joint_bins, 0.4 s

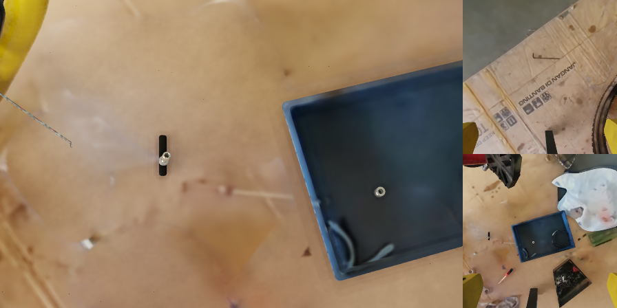R joints -13 78 97 -82 -5 -12, 280 -508 653, 46 -1 -89, 1 -100 1, 94. L joints 13 78 99 -84 6 10, 275 503 658, 46 -1 -89, 1 -100 2, 94. Camera -9 2 1289, 25 -21 -95, -2 -98 21

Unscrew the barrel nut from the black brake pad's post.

146 121 94 148 137 143 233 128 128 128 128 128 128 255
